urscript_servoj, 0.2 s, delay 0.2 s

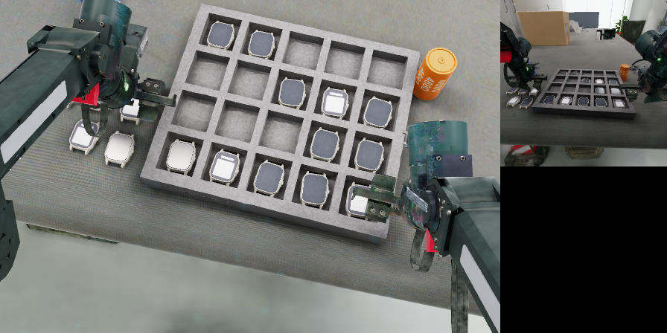R joints 12 118 81 -32 5 15, 442 -164 50, 30 -1 -95, 3 100 0, 51. L joints -1 139 108 -42 0 3, 525 270 21, 26 -1 -97, 1 100 -1, 49. Camera 178 1 803, 34 8 -94, 22 -97 0
servoj([0.2137, 2.0667, 1.4078, -0.5613, 0.0812, 0.2580]) # right
rq_move(105) # right
servoj([-0.0241, 2.4345, 1.8935, -0.7361, -0.0049, 0.0491]) # left
rq_move(112) # left

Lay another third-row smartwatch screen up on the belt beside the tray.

servoj([0.2135, 2.0803, 1.4064, -0.5436, 0.0826, 0.2508]) # right
servoj([-0.0317, 2.3874, 1.9595, -0.8421, 0.0017, 0.0414]) # left
rq_move(107) # left
